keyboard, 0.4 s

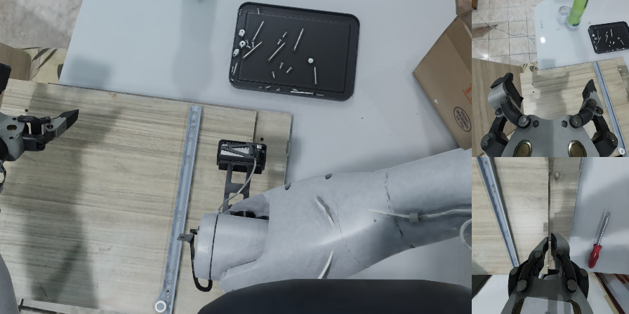R 16 918 120, 4 96 29, 100 -1 -10, 4. L -291 809 278, 26 59 76, 95 -4 -30, 121. Camera 997, 0 97 23, 100 0 0

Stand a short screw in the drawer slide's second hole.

R> a55 f4 s61 k18 e2 j2 x2
